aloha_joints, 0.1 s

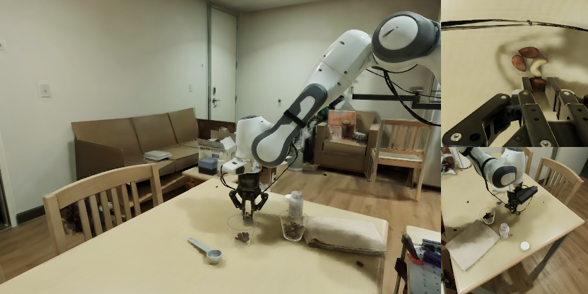R joints -16 33 17 -114 -15 144 -99, 604 -1 16, -1 0 -100, -94 -34 1, 23. Camera 226 758 471, 53 -81 -24, -84 -55 0
[-0.288, 0.582, 0.290, -1.984, -0.267, 2.519, -1.721, 0.26]

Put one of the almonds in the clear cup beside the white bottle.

[-0.323, 0.427, 0.336, -2.025, -0.201, 2.414, -1.754, 0.00]
